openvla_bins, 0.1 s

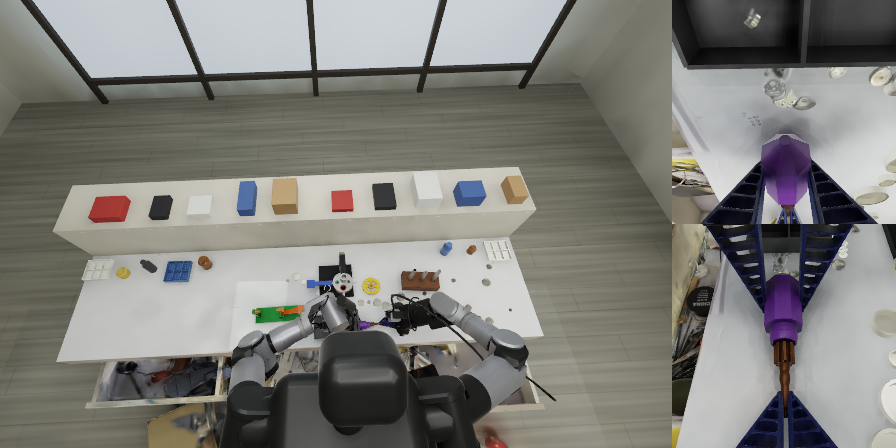R 180 395 1265, -75 38 54, -9 -87 48, 6. L 94 404 1263, 34 43 84, -8 -87 49, 31. Camera 1317, 0 -49 -87

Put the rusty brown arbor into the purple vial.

127 128 128 128 128 128 0 128 128 128 128 128 128 0
